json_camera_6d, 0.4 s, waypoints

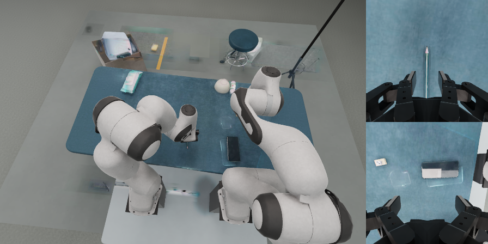R 307 -24 1000, -3 48 87, -9 87 -48, 85. L 24 97 1192, -1 46 89, -100 9 -5, 36. Camera 1168, 1 -46 -89
{"right": {"position": [0.307, -0.024, 1.000], "rotation": [0.996, 0.088, -0.018, -0.086, 0.871, -0.484], "gripper": 0.085}, "left": {"position": [0.024, 0.097, 1.192], "rotation": [0.099, 0.883, -0.460, -0.995, 0.085, -0.051], "gripper": 0.036}}

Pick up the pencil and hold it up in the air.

{"right": {"position": [0.307, -0.024, 1.000], "rotation": [0.996, 0.088, -0.018, -0.086, 0.871, -0.484], "gripper": 0.085}, "left": {"position": [0.025, 0.098, 1.196], "rotation": [0.109, 0.879, -0.465, -0.994, 0.091, -0.061], "gripper": 0.036}}
